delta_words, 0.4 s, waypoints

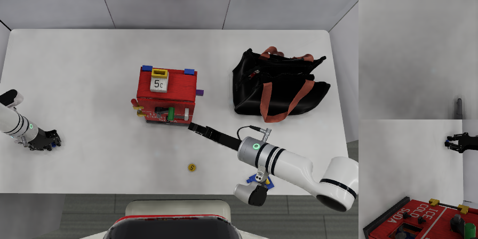R 45 656 147, -72 54 44, -56 -82 9, 28. L -414 848 138, 6 99 -11, 88 0 47, 26. Camera 866, 0 97 25, 100 0 0

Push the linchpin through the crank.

R right 0 tipaway 0 open 1 L down 2 close 8
